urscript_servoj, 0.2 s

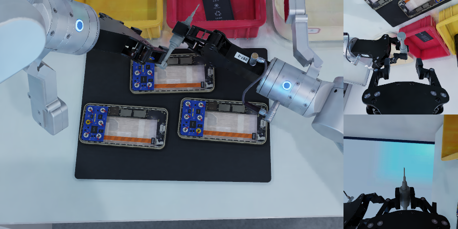R joints 29 29 -44 -88 124 27 6, 500 49 210, 45 89 7, 11 2 -99, 15. L joints -134 43 127 -104 46 -48 -9, 452 96 273, 31 -40 -86, 62 77 -14, 44. Camera 154 -1 861, 32 9 -94, 4 -100 -8
servoj([0.5085, 0.4987, -0.7652, -1.5272, 2.1581, 0.4628, 0.1059]) # right
rq_move(199) # right
servoj([-2.3443, 0.7554, 2.2163, -1.8159, 0.8055, -0.8417, -0.1555]) # left
rq_move(95) # left

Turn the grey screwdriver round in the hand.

servoj([0.4218, 0.5228, -0.6719, -1.6900, 2.3738, 0.3888, -0.1592]) # right
rq_move(255) # right
servoj([-2.3595, 0.8782, 2.2175, -1.9034, 0.7696, -0.7683, -0.1499]) # left
rq_move(93) # left
